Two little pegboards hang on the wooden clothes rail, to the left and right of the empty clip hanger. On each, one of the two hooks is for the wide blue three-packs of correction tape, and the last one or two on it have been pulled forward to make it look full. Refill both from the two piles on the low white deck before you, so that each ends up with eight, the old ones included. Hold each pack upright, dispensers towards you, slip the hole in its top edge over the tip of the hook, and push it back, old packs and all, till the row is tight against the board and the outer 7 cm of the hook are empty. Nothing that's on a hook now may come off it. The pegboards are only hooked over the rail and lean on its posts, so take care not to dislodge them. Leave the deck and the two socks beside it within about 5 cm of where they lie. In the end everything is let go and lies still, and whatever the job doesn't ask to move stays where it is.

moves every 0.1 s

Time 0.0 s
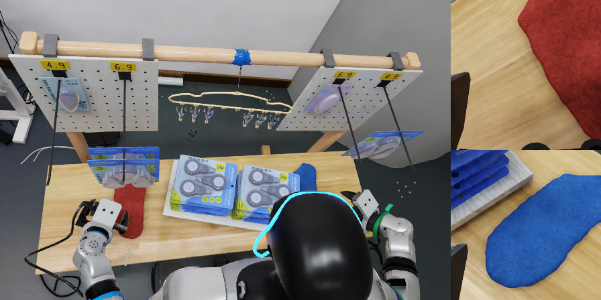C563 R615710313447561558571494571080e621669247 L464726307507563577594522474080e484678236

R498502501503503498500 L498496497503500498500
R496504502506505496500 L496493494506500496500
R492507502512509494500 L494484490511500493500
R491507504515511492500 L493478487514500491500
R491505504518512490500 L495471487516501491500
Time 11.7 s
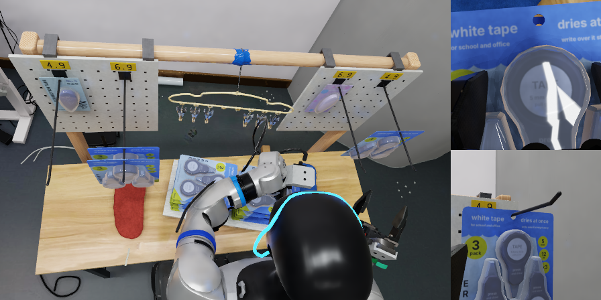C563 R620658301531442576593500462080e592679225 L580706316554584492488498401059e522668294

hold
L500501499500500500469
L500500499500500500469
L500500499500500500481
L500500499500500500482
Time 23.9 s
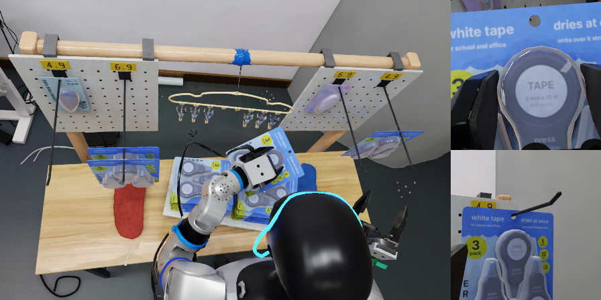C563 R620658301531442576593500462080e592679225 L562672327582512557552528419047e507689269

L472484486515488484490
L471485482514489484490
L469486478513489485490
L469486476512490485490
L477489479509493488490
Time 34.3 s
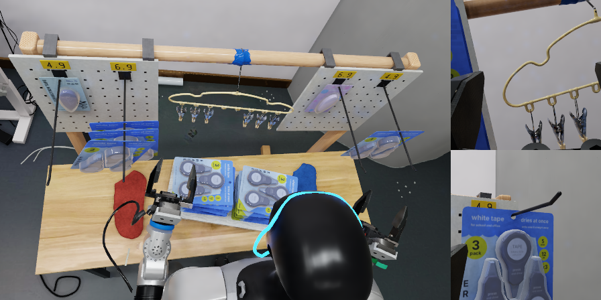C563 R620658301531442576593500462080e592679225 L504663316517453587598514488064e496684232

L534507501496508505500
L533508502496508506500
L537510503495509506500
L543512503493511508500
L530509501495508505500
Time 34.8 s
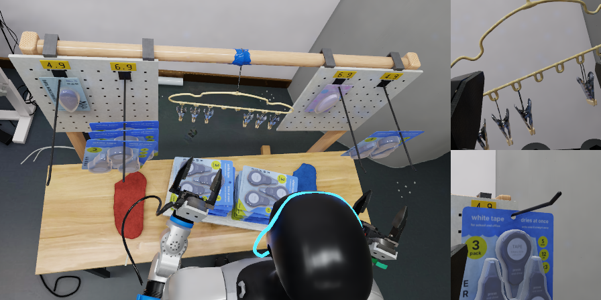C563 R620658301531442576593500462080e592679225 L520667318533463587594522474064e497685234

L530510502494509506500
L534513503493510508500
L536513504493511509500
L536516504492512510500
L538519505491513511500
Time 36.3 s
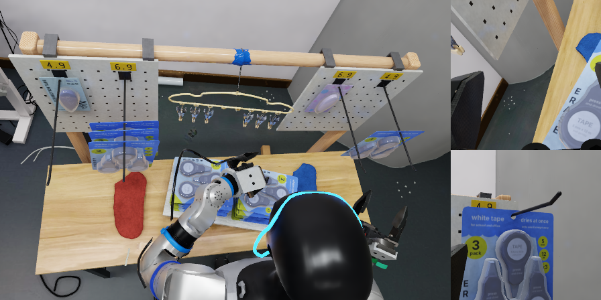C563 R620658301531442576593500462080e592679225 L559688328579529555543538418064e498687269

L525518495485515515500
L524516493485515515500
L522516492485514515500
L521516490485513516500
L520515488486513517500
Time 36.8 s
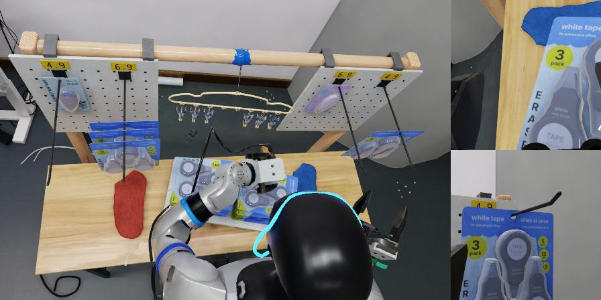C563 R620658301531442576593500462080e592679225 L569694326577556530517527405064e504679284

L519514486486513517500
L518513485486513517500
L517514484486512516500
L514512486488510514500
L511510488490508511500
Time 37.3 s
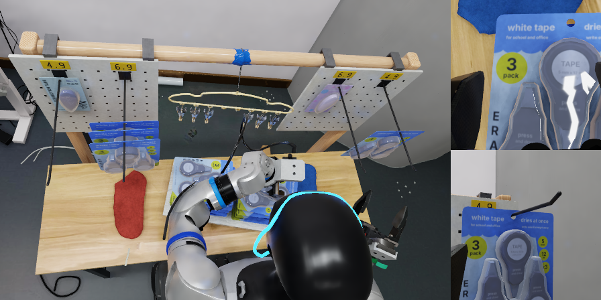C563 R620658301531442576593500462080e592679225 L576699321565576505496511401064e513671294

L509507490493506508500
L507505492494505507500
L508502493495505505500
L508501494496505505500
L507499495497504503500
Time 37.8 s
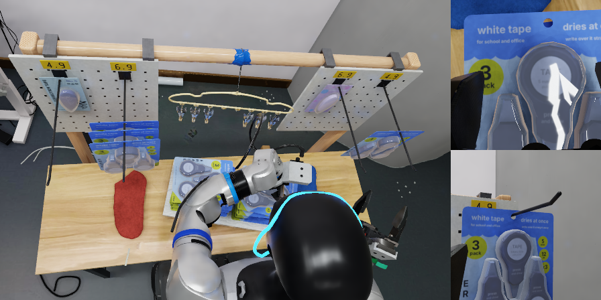C563 R620658301531442576593500462080e592679225 L578703318557582495489501401064e518667296

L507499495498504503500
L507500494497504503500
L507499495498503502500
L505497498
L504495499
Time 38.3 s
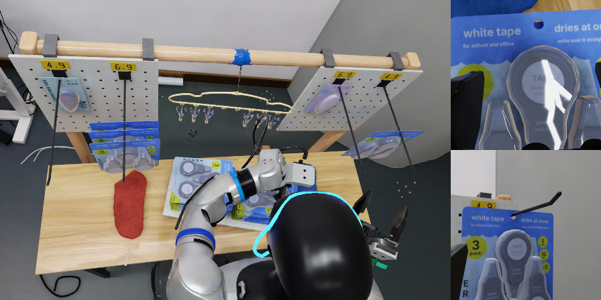C563 R620658301531442576593500462080e592679225 L579704317553585491487498401064e521666296

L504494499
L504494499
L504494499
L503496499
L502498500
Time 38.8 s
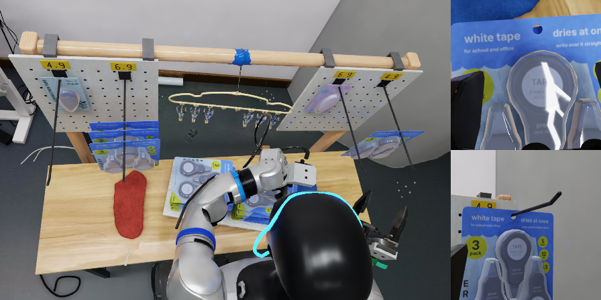C563 R620658301531442576593500462080e592679225 L579703317553584491486498401064e521665296

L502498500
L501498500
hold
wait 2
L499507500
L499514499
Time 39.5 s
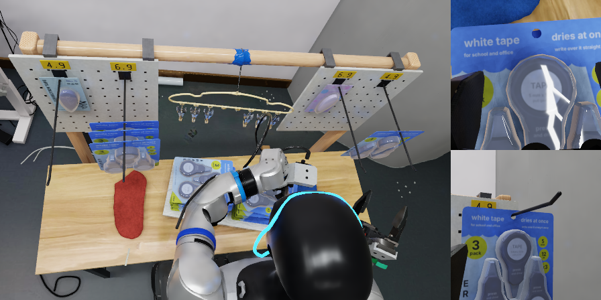C563 R620658301531442576593500462080e592679225 L580703316554584490485498401064e522665296

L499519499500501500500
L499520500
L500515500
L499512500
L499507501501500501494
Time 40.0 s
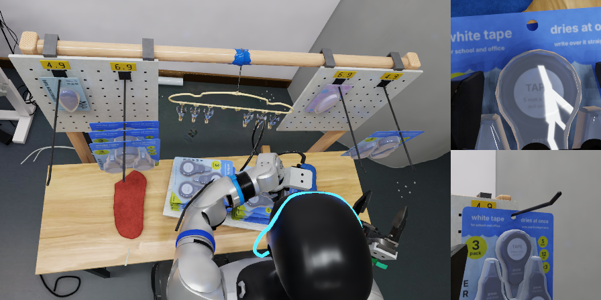C563 R620658301531442576593500462080e592679225 L580709316554583488484496401063e521668295

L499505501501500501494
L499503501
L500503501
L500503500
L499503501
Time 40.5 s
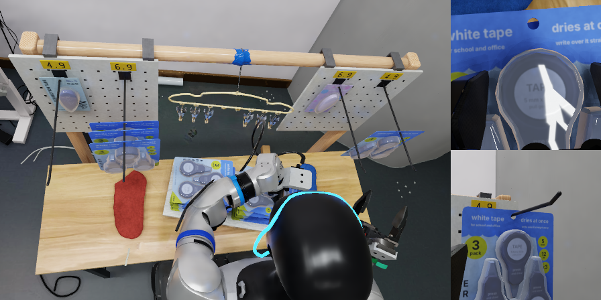C563 R620658301531442576593500462080e592679225 L580710316554583489484497401058e522668294

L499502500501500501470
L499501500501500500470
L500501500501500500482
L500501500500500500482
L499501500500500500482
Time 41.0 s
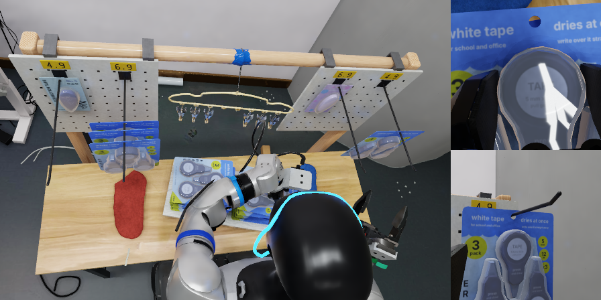C563 R620658301531442576593500462080e592679225 L580710316554584489484498401047e521668294

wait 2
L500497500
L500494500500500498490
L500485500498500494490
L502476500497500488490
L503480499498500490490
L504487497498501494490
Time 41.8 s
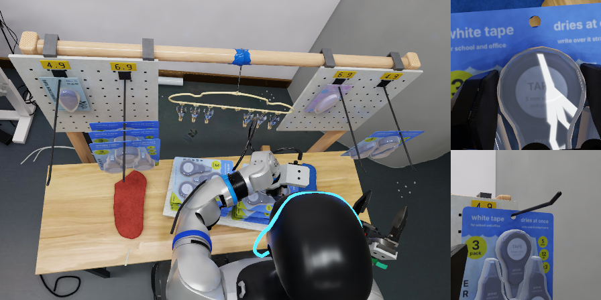C563 R620658301531442576593500462080e592679225 L579706317560579490485499401047e518669294

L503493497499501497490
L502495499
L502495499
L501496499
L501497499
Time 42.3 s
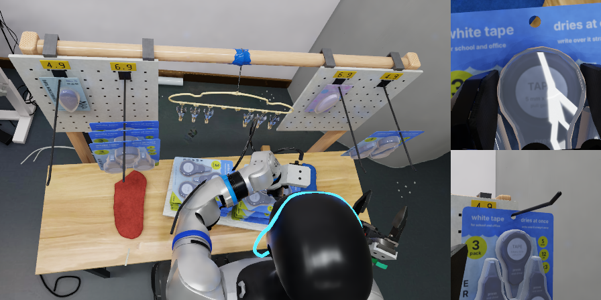C563 R620658301531442576593500462080e592679225 L579705316562578489485498401047e518669294

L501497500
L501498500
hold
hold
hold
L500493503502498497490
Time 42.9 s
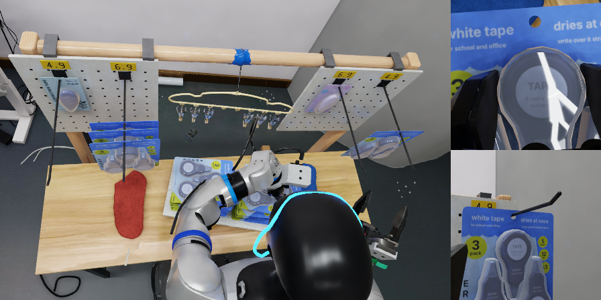C563 R620658301531442576593500462080e592679225 L580704316562577489485498401047e518669294

L499486506503496493490
L500476508506492487490
L501470509508490484490
L501467511509489482490
L500465512510488481490
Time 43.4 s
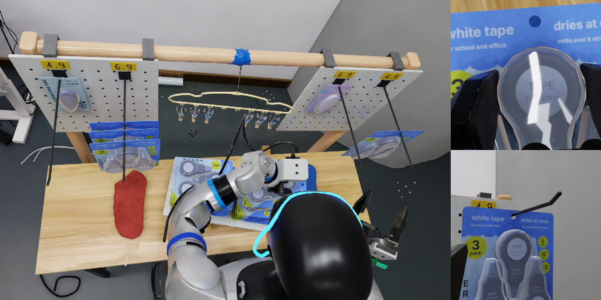C563 R620658301531442576593500462080e592679225 L579695319575566502496508400047e513672292

L498467511509488481490
L496467511510487482490
L492469510511487482490
L489470509511487482490
L486472507512487482490
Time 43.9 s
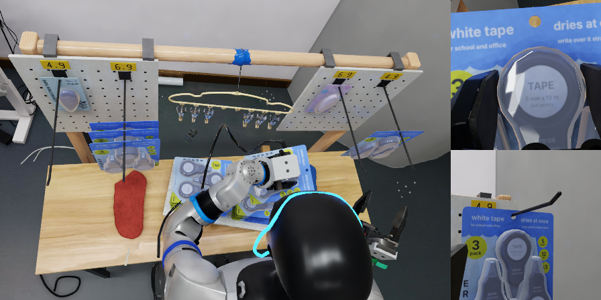C563 R620658301531442576593500462080e592679225 L576682323588540527520520404047e508680284

L484472507513487482490
L480475503512487483490
L477475502513487483490
L473477499513487483490
L471479497512486483490
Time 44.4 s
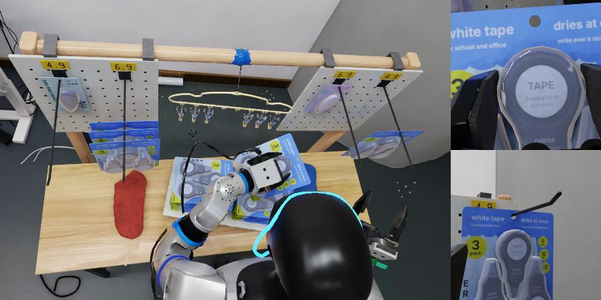C563 R620658301531442576593500462080e592679225 L568674324587515547543526413047e505687272

L468480493512486483490
L465481491512485484490
L463484488512486485490
L462485486511486486490
L472489488509490490490
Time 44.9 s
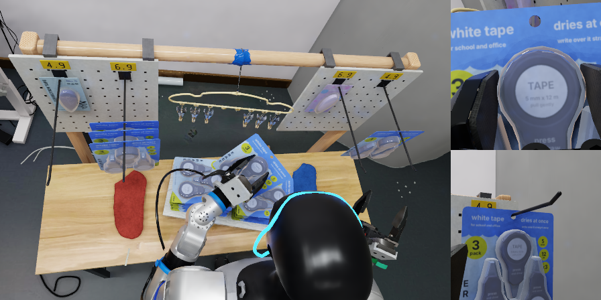C563 R620658301531442576593500462080e592679225 L551669321574489567567524430047e501691251

L473491486507491491490
L471494483506490490490
L469496481505490489490
L469494480506490490490
L467497480505490490490
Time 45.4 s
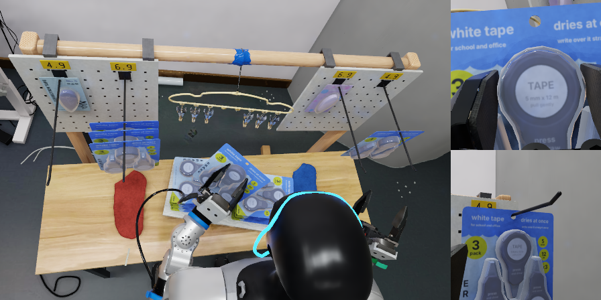C563 R620658301531442576593500462080e592679225 L536667314558474577582521446047e501687234

L464499479504489490490
L476498485503492492490
L476498484503492493490
L472499482502491492490
L464502478502489491490
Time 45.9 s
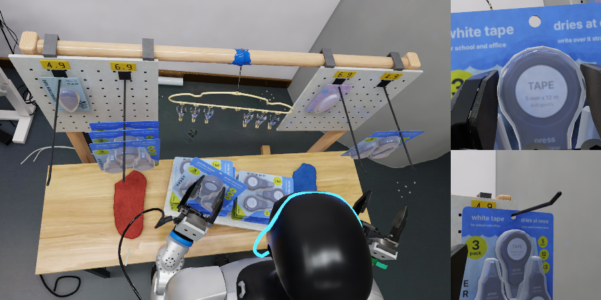C563 R620658301531442576593500462080e592679225 L524667308544465583590516459047e503682225

L475500483502492493490
L474499483502491494490
L470499482502490494490
L463500479502488493490
L474499484502491494490
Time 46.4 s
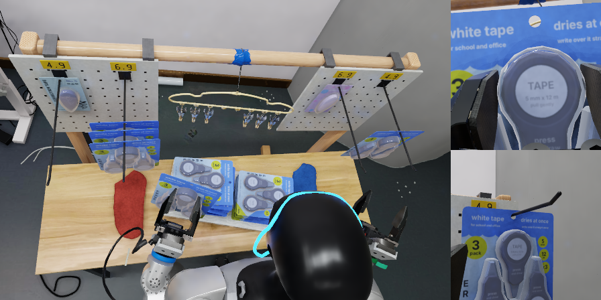C563 R620658301531442576593500462080e592679225 L509666300526457587596510475047e504677218

L473498485502490494490
L469496484502489494490
L461496481502487494490
L472498485501491495490
L472495487502491496490
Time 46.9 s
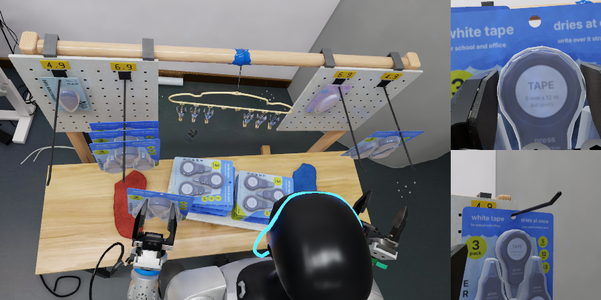C563 R620658301531442576593500462080e592679225 L497664295511451587599504490047e505674215

L472493488502491496490
L471493488501491497490
L473491490501492497490
L474490493501492497490
L478490497501493497490
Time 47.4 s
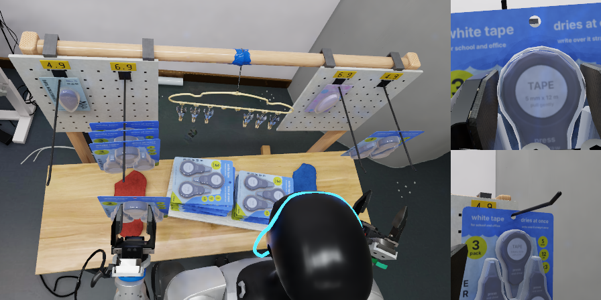C563 R620658301531442576593500462080e592679225 L485659291498446584600500503047e502672215

L484492501500495498490
L491497504498498499490
L496501506
L499503503
L500503502
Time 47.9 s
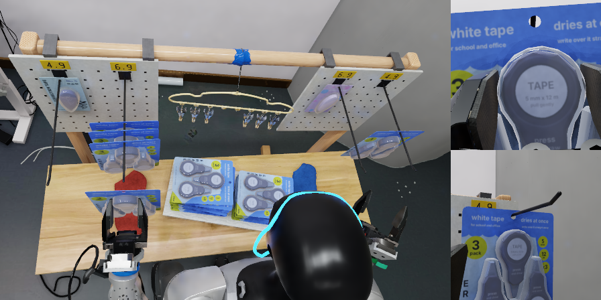C563 R620658301531442576593500462080e592679225 L481657293494444583600498506047e500673216

L501504502
L501503501
L502503500
L502504499
L502503499
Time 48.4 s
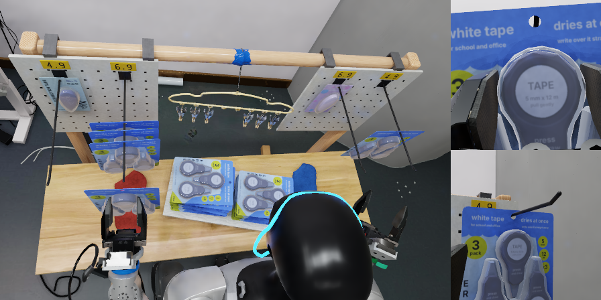C563 R620658301531442576593500462080e592679225 L480657294493444583600497506047e500673216

L502503499
L502503499
L502503499
L502502499
L501501499
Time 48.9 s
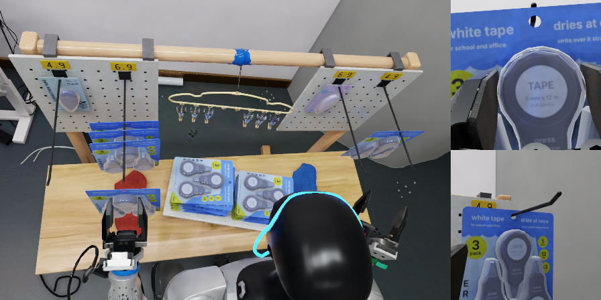C563 R620658301531442576593500462080e592679225 L481658294494446584600498506047e500673216

hold
hold
hold
L500497500
L500494501
L500491501
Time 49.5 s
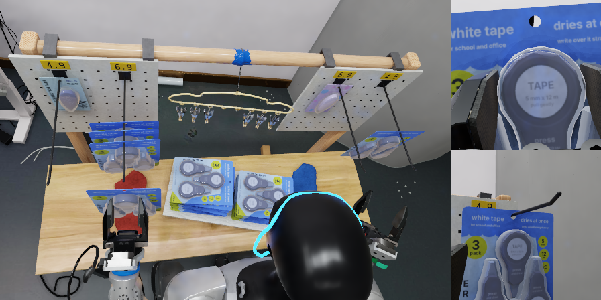C563 R620658301531442576593500462080e592679225 L481657293494446584600498506047e500672215

L499491502
L499493502
L499496503
L498499503
L498499503
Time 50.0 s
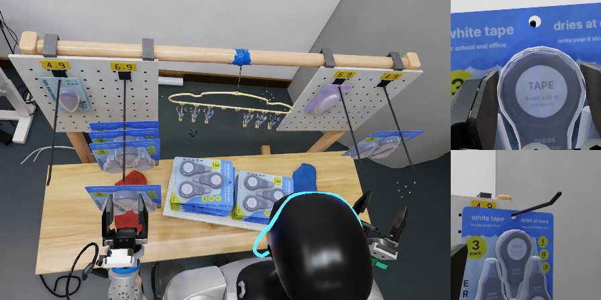C563 R620658301531442576593500462080e592679225 L481654294494446584600498506047e498671215

L499499504
L499500505
L499500505
L499500505
L499501506
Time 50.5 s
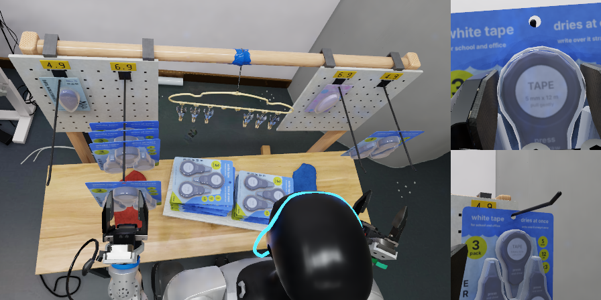C563 R620658301531442576593500462080e592679225 L481654296494446584600498505047e498672216

L499502506
L498503506
L498504505
L498503504
L499502502
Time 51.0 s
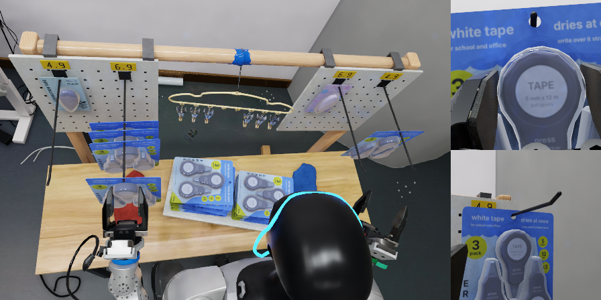C563 R620658301531442576593500462080e592679225 L481655298494446584600498506047e497674218

L499502501
hold
hold
hold
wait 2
L500501504
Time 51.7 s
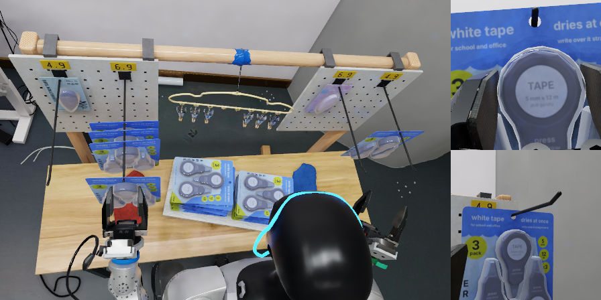C563 R620658301531442576593500462080e592679225 L481655298494446584600498506047e497674219

L500503508
L499502516501499500490
L498502522501500500490
L498502529502500500490
L498503533
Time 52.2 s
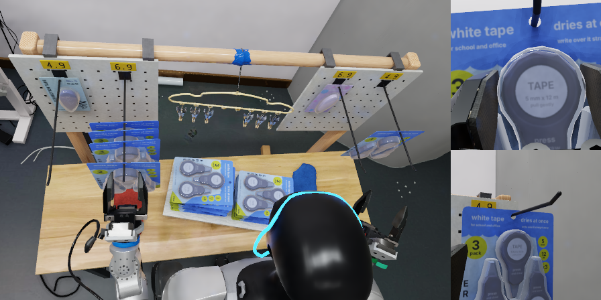C563 R620658301531442576593500462080e592679225 L480655305494444583600499506047e495679225

L498504535501500500490
L498504535
L498504526
L499504517
L500502508499500500518
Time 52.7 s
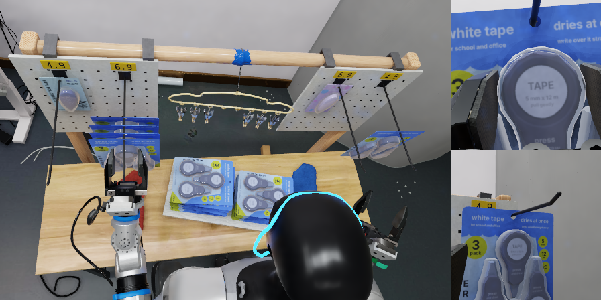C563 R620658301531442576593500462080e592679225 L478656318494443582600498506048e492684237

L500501505500500500518
L501500503500500500513
L501500502
hold
hold
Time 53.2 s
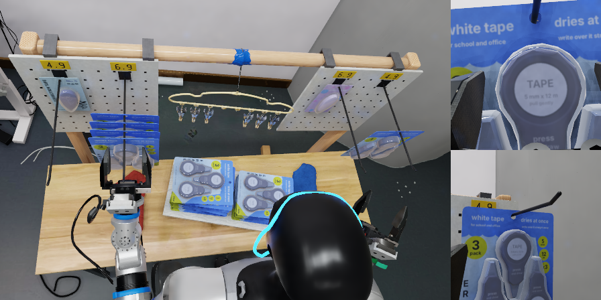C563 R620658301531442576593500462080e592679225 L478656319494443582600498507063e492684237

hold
L502501494
L502503487
L516505487500503503500
L530506491499505505500
L534506495499506506500
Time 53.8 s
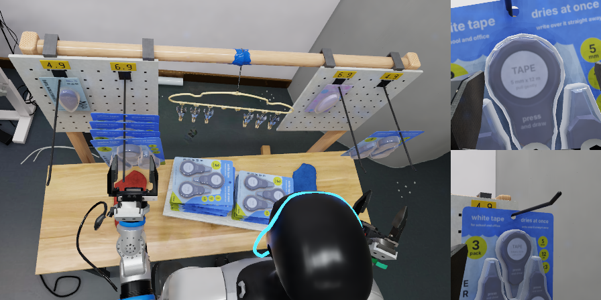C563 R620658301531442576593500462080e592679225 L484659316498445583600502504063e494684234

L538507497498507506500
L540508498497507506500
L544510498496508507500
L532508499496506505500
L532508499496506505500
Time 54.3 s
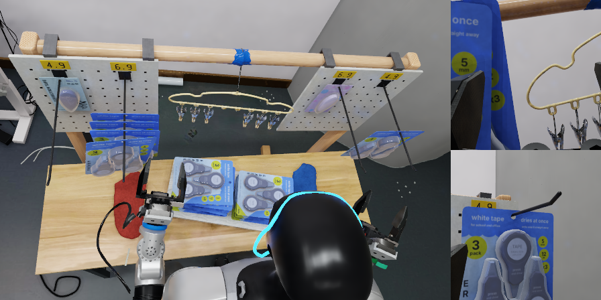C563 R620658301531442576593500462080e592679225 L498662316510449585599510494063e497685232

L535510500495507506500
L542512500494508507500
L531509500495506505500
L531510500494507505500
L535512501493508507500
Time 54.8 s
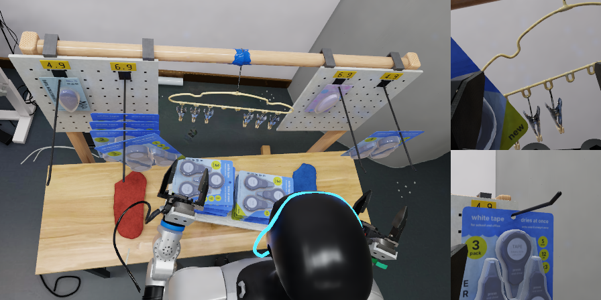C563 R620658301531442576593500462080e592679225 L513667317525459588596520482063e499685232

L539514502492509508500
L540516503491510510500
L540518504490511511500
L530515502492509509500
L528517503491510510500
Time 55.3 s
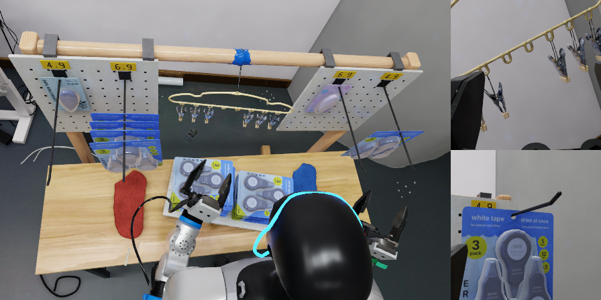C563 R620658301531442576593500462080e592679225 L527673319540474588590530468063e500686234

L528519504490512511500
L528521507488513513500
L525522507487513513500
L521522506486514513500
L518521506485514513500
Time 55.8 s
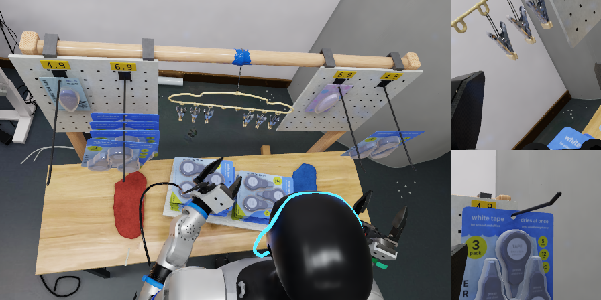C563 R620658301531442576593500462080e592679225 L538683323560501580573540445063e495688244

L514519505485514513500
L513517504485514512500
L510517503484514512500
L508516502484513511500
L505516501483513512500
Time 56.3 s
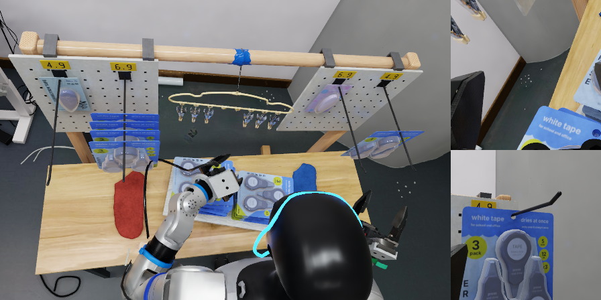C563 R620658301531442576593500462080e592679225 L541689326571530563551540424063e490686258

L504515500483513512500
L502513499483512513500
L500513498483511513500
L498513497483511513500
L496513496483511514500
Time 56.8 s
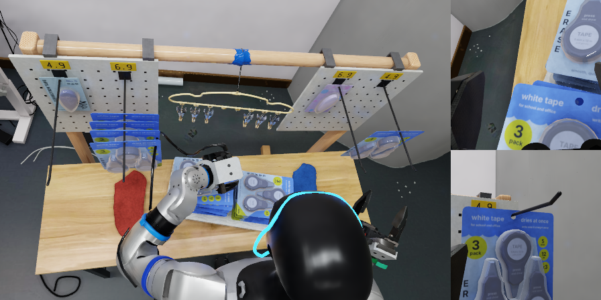C563 R620658301531442576593500462080e592679225 L541693327572555543531530410063e487680271

L495513495483511514500
L494513494483511513500
L492513494484510512500
L492512495485509511500
L494508497489507508500
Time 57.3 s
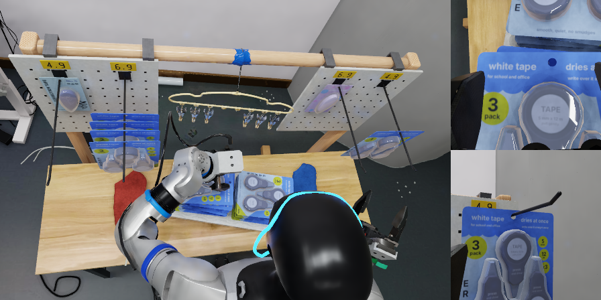C563 R620658301531442576593500462080e592679225 L538699324562577515510511401063e486671282

L495506498491505506500
L495504498493505505500
L495503500494505505500
L497501501496503504500
L497501502496502503500
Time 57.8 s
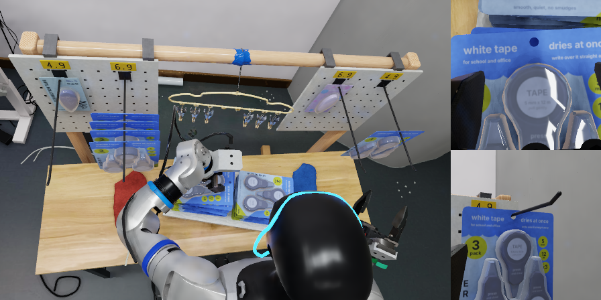C563 R620658301531442576593500462080e592679225 L536703323556583502503500400063e487668285

L497501502496503503500
L498499503498502502500
L501497503
L502495503
L502495504
